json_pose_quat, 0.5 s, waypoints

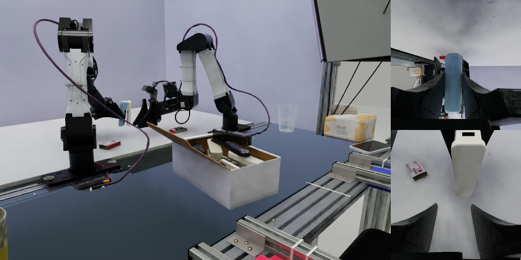R 259 -38 47, 25 96 -15, 97 -26 -4, 62. L 296 24 77, -17 -49 -85, 95 -31 -1, 28. Camera -767 615 331, 70 -67 -25, -69 -72 0
{"right": {"position": [0.259, -0.038, 0.047], "rotation": [0.410, -0.609, -0.452, -0.507], "gripper": 0.062}, "left": {"position": [0.296, 0.024, 0.077], "rotation": [0.154, 0.777, 0.569, -0.222], "gripper": 0.028}}

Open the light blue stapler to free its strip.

{"right": {"position": [0.282, -0.007, 0.052], "rotation": [0.398, -0.607, -0.436, -0.531]}, "left": {"position": [0.295, 0.025, 0.077], "rotation": [0.153, 0.773, 0.572, -0.227], "gripper": 0.000}}
